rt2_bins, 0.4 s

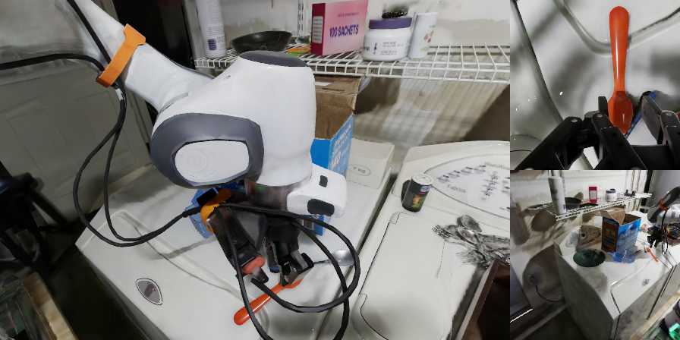R 406 -333 64, 0 -1 -100, 39 92 -1, 34. Camera 189 -485 453, 63 55 -55, 62 -78 -8

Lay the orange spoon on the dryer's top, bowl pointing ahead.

0 127 129 126 128 128 129 151
